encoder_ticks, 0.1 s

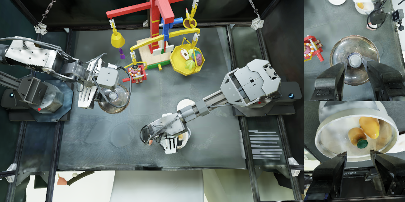R joints 21 34 -9 9 91 19, -175 -122 60, 2 -48 -88, 100 2 1, 42. L joints -10 -21 22 0 60 -1, -59 131 261, -9 -47 -88, -98 18 1, 25. Camera -257 -3 828, 29 0 -96, -2 -100 0
2284,2438,1941,2154,3089,2268,42,1931,1811,2300,2050,2731,2041,25

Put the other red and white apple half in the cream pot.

2291,2451,1827,2130,3154,2201,41,1931,1811,2300,2050,2731,2041,0
